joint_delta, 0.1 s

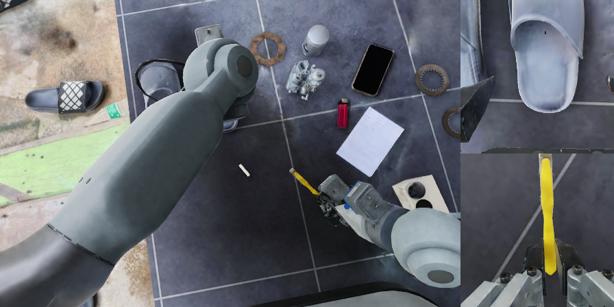R joints -26 52 -73 100 83 -22 45, 270 -68 61, 26 17 -95, 57 -82 1, 11. L joints 18 -65 44 -66 -107 35 -52, 548 129 102, 26 1 -97, 3 -100 0, 99. Camera 323 139 714, 14 -2 -99, -19 -98 -1

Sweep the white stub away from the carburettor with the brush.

R481414466542446544463489 L500500500500500500500501
